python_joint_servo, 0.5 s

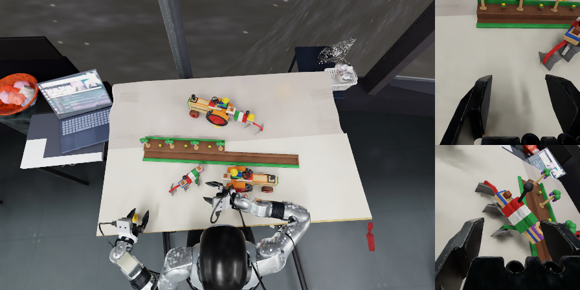R joints -52 -53 62 -39 27 23 3, 238 60 130, 35 88 -32, 83 -13 54, 60. L joints 27 26 65 -28 -27 41 -66, 166 330 106, 89 -19 -42, -18 -98 7, 53. Camera 77 4 1031, 37 1 -93, -3 -100 -2
right.servo_j([-0.906, -0.925, 1.080, -0.683, 0.467, 0.408, 0.046])
right.gripper.move(0.060)
left.servo_j([0.474, 0.449, 1.135, -0.483, -0.469, 0.716, -1.149])
left.gripper.move(0.053)

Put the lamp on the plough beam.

left.servo_j([0.458, 0.281, 1.153, -0.222, -0.339, 0.385, -1.131])
left.gripper.move(0.054)
